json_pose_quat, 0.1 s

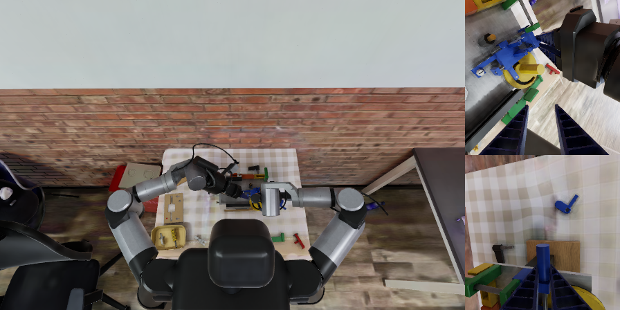R 360 -195 185, 32 -24 -91, -94 1 -34, 15. L 324 -60 286, -8 -72 -69, -41 -60 68, 33. Camera 25 -4 1296, 45 0 -89, -1 -100 0
{"right": {"position": [0.360, -0.195, 0.185], "rotation": [0.035, -0.674, 0.709, -0.204], "gripper": 0.015}, "left": {"position": [0.324, -0.060, 0.286], "rotation": [0.393, 0.894, -0.208, 0.049], "gripper": 0.033}}

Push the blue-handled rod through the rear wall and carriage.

{"right": {"position": [0.360, -0.194, 0.185], "rotation": [0.034, -0.673, 0.710, -0.204], "gripper": 0.009}, "left": {"gripper": 0.032}}
